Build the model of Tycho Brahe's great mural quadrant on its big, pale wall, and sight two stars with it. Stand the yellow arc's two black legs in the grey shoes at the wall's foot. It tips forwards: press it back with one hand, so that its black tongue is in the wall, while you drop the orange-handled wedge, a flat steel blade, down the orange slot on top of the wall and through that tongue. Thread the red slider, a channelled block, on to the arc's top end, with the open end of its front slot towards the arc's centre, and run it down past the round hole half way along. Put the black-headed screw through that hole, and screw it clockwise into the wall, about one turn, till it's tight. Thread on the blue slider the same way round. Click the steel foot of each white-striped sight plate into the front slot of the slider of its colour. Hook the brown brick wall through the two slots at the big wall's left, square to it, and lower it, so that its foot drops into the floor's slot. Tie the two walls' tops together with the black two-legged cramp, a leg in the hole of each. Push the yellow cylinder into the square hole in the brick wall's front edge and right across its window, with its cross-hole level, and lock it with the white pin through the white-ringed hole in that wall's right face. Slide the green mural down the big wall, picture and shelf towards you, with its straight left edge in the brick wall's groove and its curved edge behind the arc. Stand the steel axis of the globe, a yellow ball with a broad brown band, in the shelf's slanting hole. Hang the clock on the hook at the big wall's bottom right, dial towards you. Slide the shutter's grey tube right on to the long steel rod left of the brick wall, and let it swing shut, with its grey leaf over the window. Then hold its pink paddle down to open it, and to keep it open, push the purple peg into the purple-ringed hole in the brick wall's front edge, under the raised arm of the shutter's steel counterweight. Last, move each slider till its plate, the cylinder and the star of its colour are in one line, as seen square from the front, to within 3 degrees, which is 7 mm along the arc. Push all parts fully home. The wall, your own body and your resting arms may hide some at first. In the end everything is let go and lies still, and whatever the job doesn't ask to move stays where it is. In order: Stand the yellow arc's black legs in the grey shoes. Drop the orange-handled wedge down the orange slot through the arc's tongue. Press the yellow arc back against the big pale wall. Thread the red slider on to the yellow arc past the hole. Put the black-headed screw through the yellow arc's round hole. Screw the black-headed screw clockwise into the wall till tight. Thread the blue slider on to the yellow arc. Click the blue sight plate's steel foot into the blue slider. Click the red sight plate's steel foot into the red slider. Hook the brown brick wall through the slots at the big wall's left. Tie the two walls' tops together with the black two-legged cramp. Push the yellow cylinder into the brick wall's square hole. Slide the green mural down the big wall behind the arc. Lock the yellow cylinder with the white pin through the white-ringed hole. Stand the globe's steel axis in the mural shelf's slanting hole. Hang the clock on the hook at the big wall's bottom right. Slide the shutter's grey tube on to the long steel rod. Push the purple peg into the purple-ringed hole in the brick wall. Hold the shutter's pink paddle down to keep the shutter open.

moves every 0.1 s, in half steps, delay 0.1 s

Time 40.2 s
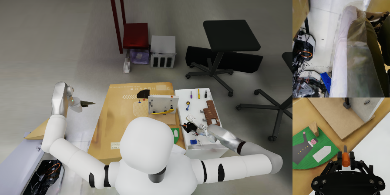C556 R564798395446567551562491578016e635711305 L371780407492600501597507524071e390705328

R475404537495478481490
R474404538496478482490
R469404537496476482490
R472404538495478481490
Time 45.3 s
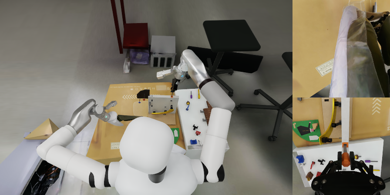C556 R541745430482598500506501600015e583676358 L458793383550587499584451474071e385709318

L616480395491512471500e493504481
L583480420492508478500e494502485
L549486448495504487500e496500491
L518496478e498500494
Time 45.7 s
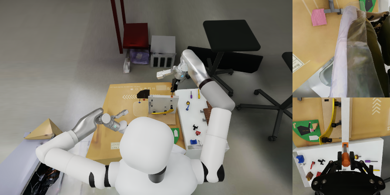C556 R541745430482598500506501600015e583676358 L476789367563577492573437472071e384709316

L502500495
hold
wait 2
L507504502e501504502
L527510505499492496500e505516509
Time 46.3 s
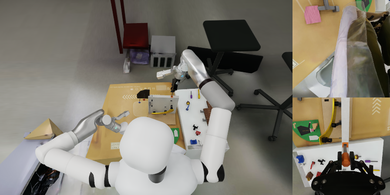C556 R541745430482598500506501600015e583676358 L476789366563577492573437472071e384711316

L557518509500486494500e513532517
L582526508501482491500e520550520
L604528504500478487500e527568520
L611530501497472486500e533582513
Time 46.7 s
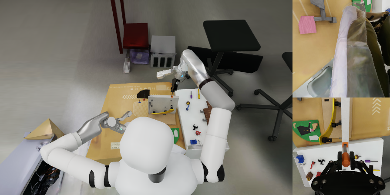C556 R541745430482598500506501600015e583676358 L489794370567574503573434483071e387719318

L610530497497468486500e537592503
L600528493495466487500e541594491
L585524492493464488500e541592478
L566522493492464490500e540584470
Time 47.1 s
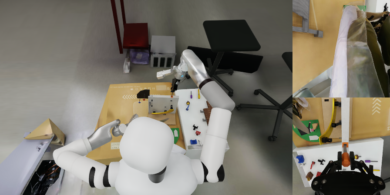C556 R541745430482598500506501600015e583676358 L505800372569570520571430503071e394735317

L546518491491468493500e536572465
L531514491492476496500e529554468
L521506492497486497500e519534478
L514500493499496496500e509514490
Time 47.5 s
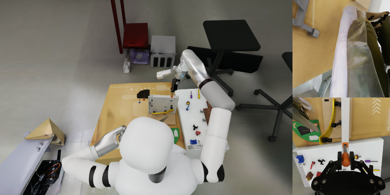C556 R541745430482598500506501600015e583676358 L511803372565570529568429519071e399745312

L507498497
L503496501
L504496500
L504496499
L504498499
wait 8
L505500509
L509502518
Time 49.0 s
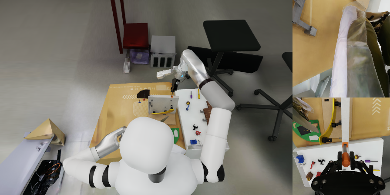C556 R541745430482598500506501600015e583676358 L512803372566569528567428519071e401747312

L510502526
L507500525
L506500515
L503496514
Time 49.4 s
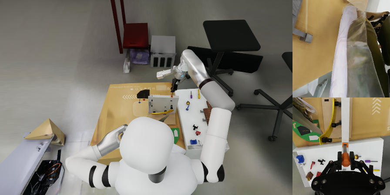C556 R541745430482598500506501600015e583676358 L514803376567569529567428519071e403748314

L500494517
L499494515
L499496515
L499496515
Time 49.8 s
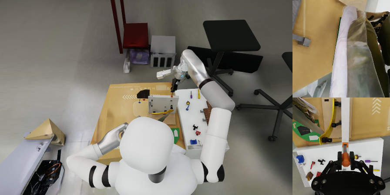C556 R541745430482598500506501600015e583676358 L514802378566569528567428519071e403748316

L497494516
L497494516
L498496511
L498496511
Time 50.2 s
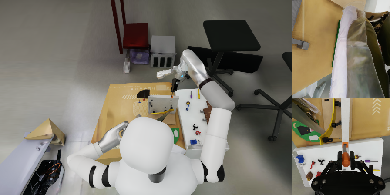C556 R541745430482598500506501600015e583676358 L514801380566569528567428519071e404748317

L498496511
L499496513
L499498513
L498498511
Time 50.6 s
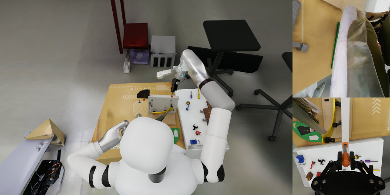C556 R541745430482598500506501600015e583676358 L514801381566569528567428519071e404748318

L498496511
L499496509
L499498509
L499498509
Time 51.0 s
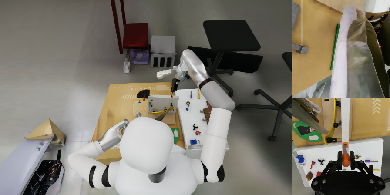C556 R541745430482598500506501600015e583676358 L514801383566569528567428519071e405748319

L497498510
L497498510
L498498511
L500496511
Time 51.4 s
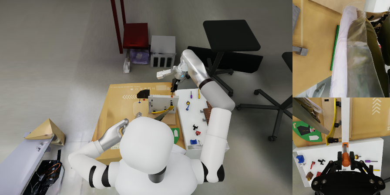C556 R541745430482598500506501600016e583676358 L514801384566569528567428519071e405748319

L500496511
L499496509
L498498507
L498498505
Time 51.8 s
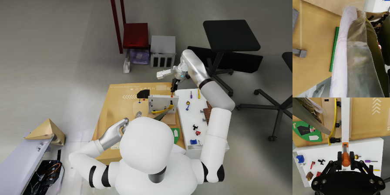C556 R541745430482598500506501600016e583676358 L515800385566569528567428519071e406747320

L497500503
L497500503
L497500503
L497500503
L497500503
L497500503
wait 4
L500498504
L500498506
L501498508
L502498506
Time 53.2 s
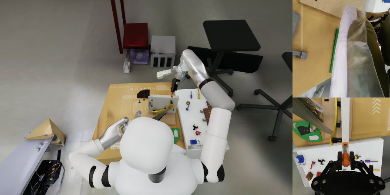C556 R541745430482598500506501600016e583676358 L514800386566569529567428519071e406747320

L504498505
L504498505
L504498505
L502498506
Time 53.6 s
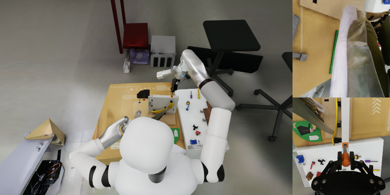C556 R541745430482598500506501600016e583676358 L514800388566569529567428519071e406747321

L504498505
L504498505
L504496505
L504498505
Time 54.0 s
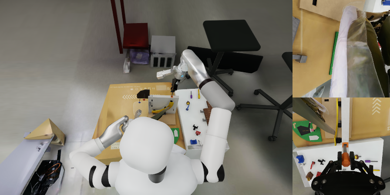C556 R541745430482598500506501600016e583676358 L514800389566570529567428519071e406747322

L504498505
L503498503
L503498503
L504498500
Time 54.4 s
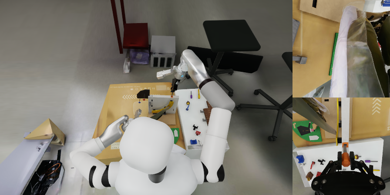C556 R541745430482598500506501600016e583676358 L514800389566570528567429519071e407747322

L504498500
hold
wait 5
R501504502502498499490
R503510503
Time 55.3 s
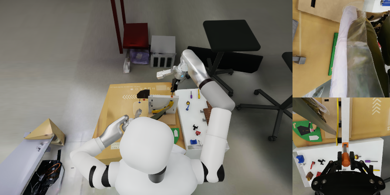C556 R541745430482598500505501600016e584677358 L514799389566569528567428519071e407747322

R503514501
R502516499
R499520498e496496500
R499522498e496496500
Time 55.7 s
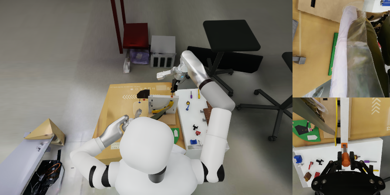C556 R541748431481598501505500600016e584677358 L514799389566569528567428519071e407747322

R501526497
R500528500
R502532499
R501534497
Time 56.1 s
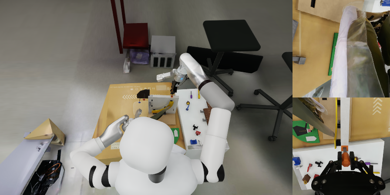C556 R542753431482598501505500600015e584678358 L514799389566569528567428519071e407747322

R501530497
R501526497
R500520500
R500518500
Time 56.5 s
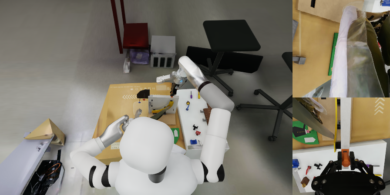C556 R542757431482598501505500600015e584680359 L514799389566569528567428519071e407747322

R500516500
R500514500
R499514498e510520503
R499516498e510520503
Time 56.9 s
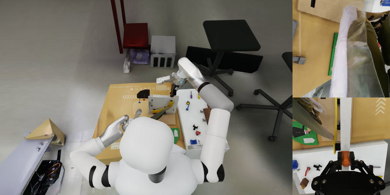C556 R541759431483599501504500600016e584682359 L514799389566569528567428519071e407747322

R499514498
R501508497
R500506500
R500504500
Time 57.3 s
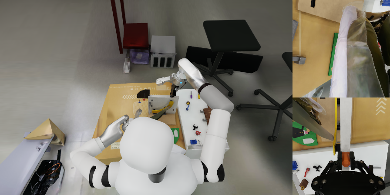C556 R542761431482598501505500600016e585683359 L514799389566569528567428519071e407747322

R502504499
R499504498
R499504498
R499504498
R501504497
R499504498
R499504498
R499504498
R502504499
R502504499
R500502500
R500500500
R500500500500498500515
R500500500500498500515
R501502502500500500512
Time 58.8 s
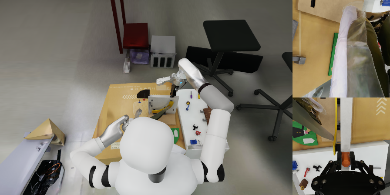C556 R542761431482598500504500600026e585684360 L514799389566569528567428519071e407747322

hold
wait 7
L496500495
L495500491
L494500489
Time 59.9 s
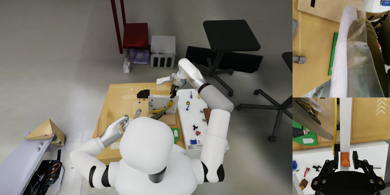C556 R542761431482598500504500600028e585684360 L514799389566569528567428519071e407747322

L493502492
L493500492
L493500492
L495500493
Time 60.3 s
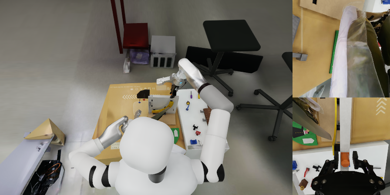C556 R542761431482598500504500600028e585684360 L513799387566569528567428519071e406747321

L496502495
L496502495
L493500494
L493500494
